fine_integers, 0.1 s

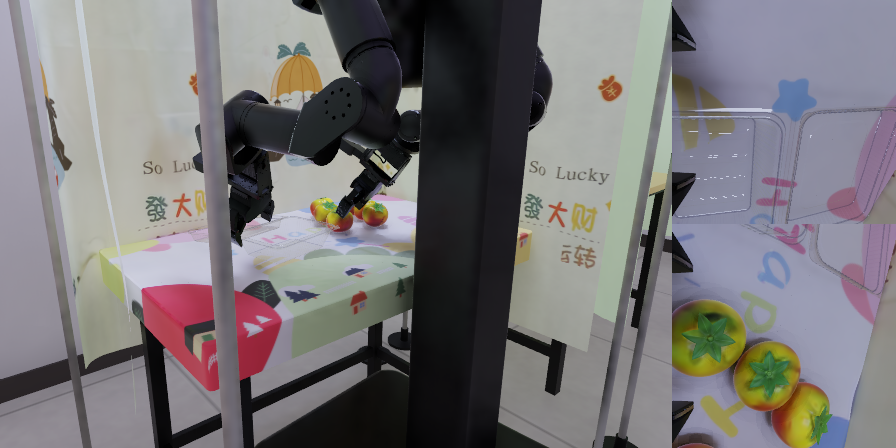R 269 -98 56, 56 18 -81, 31 -95 0, 94. L 230 241 80, 40 -32 -86, 14 -91 40, 89. Camera -656 837 404, 69 -67 -28, -69 -72 0
26927,-9788,5582,-28652,-4513,-9239,9379,22980,24059,8015,26981,3044,5234,8938

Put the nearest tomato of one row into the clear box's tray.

28023,-9567,4580,-28639,-4616,-9289,9367,23417,23504,6562,26998,3064,5089,7595
